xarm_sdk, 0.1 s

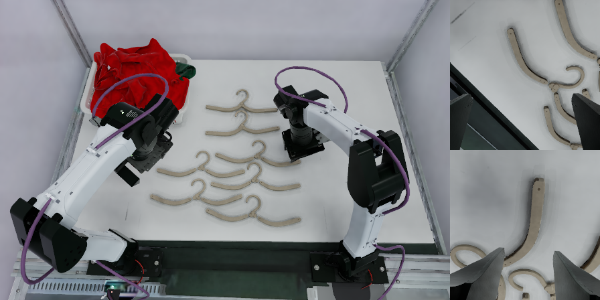R 323 -166 68, 7 -23 -97, -97 -24 -1, 45. L 210 238 192, 24 34 -91, 82 -57 0, 91. Camera -156 15 947, 48 2 -87, 3 -100 -1
right.set_servo_cartesian([323.0, -165.7, 68.1, -179.3, -13.7, -76.0])
right.set_gripper_position(417)
left.set_servo_cartesian([209.6, 238.4, 192.5, 180.0, -24.6, 55.2])
left.set_gripper_position(845)

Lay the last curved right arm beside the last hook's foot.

right.set_servo_cartesian([298.3, -165.4, 122.7, -179.8, -17.0, -66.3])
right.set_gripper_position(796)
left.set_servo_cartesian([209.6, 238.4, 192.5, 180.0, -24.6, 55.1])
left.set_gripper_position(846)
